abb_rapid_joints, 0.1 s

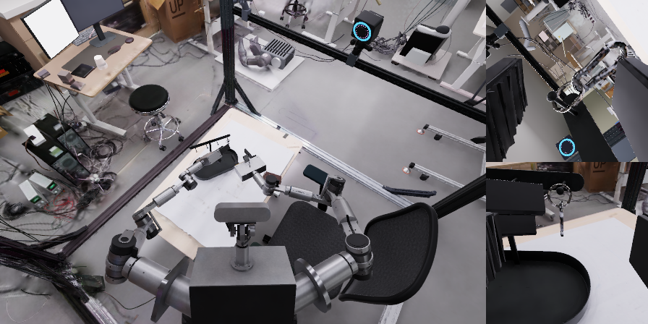R joints 6 63 25 -82 -14 48 76, 625 -3 196, 87 45 -23, 46 -89 0, 70. L joints 1 68 -42 -53 -39 0 123, 693 82 164, 70 -70 -16, 35 53 -77, 48. Camera -152 10 1348, 53 -2 -84, -2 -100 1
T_ROB_R: MoveAbsJ [5.9,62.8,25.1,-82.3,-14.0,47.7,75.8], vmax, fine, tool0;
T_ROB_R: g_MoveTo 69.8;
T_ROB_L: MoveAbsJ [1.4,67.9,-42.0,-53.1,-39.2,-0.2,122.5], vmax, fine, tool0;
T_ROB_L: g_MoveTo 48.4;

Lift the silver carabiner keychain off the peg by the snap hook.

T_ROB_R: g_MoveTo 70.4;
T_ROB_L: MoveAbsJ [1.2,69.4,-38.2,-45.4,-30.7,-10.7,133.6], vmax, fine, tool0;
T_ROB_L: g_MoveTo 54.3;
